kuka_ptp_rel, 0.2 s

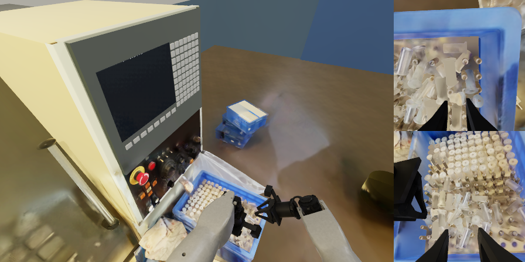R joints -5 -14 1 76 16 -22 68, 562 -185 241, 27 72 -64, 81 -53 -26, 30. L joints 21 2 -41 -63 -62 0 77, 504 -89 176, -11 -19 -98, -84 55 -1, 19. Torso joints -45. Base. Camera 155 61 1049, 76 1 -65, -1 -100 -3

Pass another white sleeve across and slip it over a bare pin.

R: GRIP(31.8)
L: PTP_REL {A1 -0.36, A2 -0.56, A3 0.32, A4 0.07, A5 0.73, A6 0.10, A7 -0.04}
L: GRIP(19.7)
